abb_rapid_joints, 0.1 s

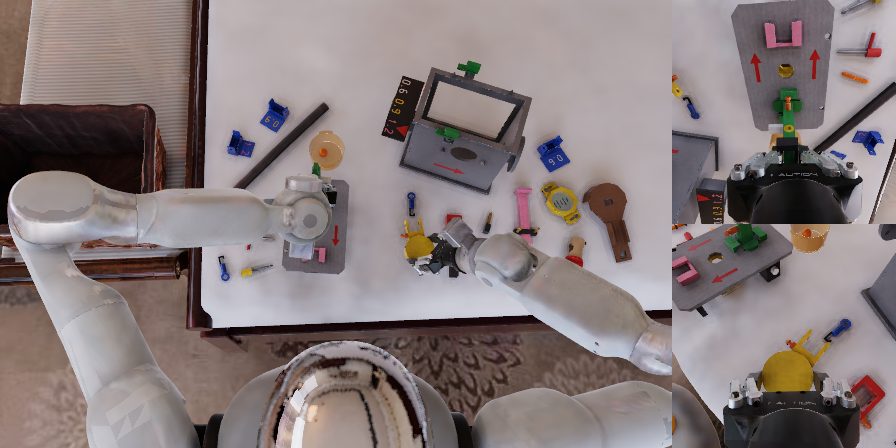R joints -21 22 -49 110 57 -35 -2, 393 -187 32, 30 37 -88, 75 -66 -2, 64. L joints -25 -58 80 -110 44 -2 64, 496 35 149, 50 -6 -86, 11 99 0, 16. Camera 51 11 1278, 31 -1 -95, 0 -100 1
T_ROB_R: MoveAbsJ [-20.5,22.0,-49.1,110.4,57.4,-35.4,-1.6], vmax, fine, tool0;
T_ROB_R: g_MoveTo 63.9;
T_ROB_L: MoveAbsJ [-25.4,-58.2,80.5,-110.0,44.1,-2.5,64.5], vmax, fine, tool0;
T_ROB_L: g_MoveTo 16.0;

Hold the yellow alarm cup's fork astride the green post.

T_ROB_R: MoveAbsJ [-20.4,22.0,-48.8,110.5,57.6,-35.3,-1.6], vmax, fine, tool0;
T_ROB_R: g_MoveTo 22.8;
T_ROB_L: MoveAbsJ [-25.8,-57.0,81.1,-110.2,45.4,-6.1,61.6], vmax, fine, tool0;
T_ROB_L: g_MoveTo 0.0;
